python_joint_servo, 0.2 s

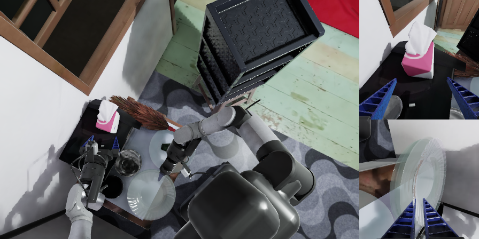R joints -55 -24 94 -61 28 -32 -117, 230 108 63, -27 78 -57, -12 56 82, 16. L joints -61 60 -89 -73 32 -15 45, 533 156 190, 59 -63 -50, -73 -69 0, 103. Camera 231 -25 1362, 11 -10 -99, -68 -73 0
right.servo_j([-0.959, -0.416, 1.638, -1.061, 0.482, -0.551, -2.035])
right.gripper.move(0.016)
left.servo_j([-1.070, 1.041, -1.558, -1.267, 0.567, -0.269, 0.788])
left.gripper.move(0.103)

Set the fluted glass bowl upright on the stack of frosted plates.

right.servo_j([-0.960, -0.420, 1.642, -1.062, 0.485, -0.548, -2.034])
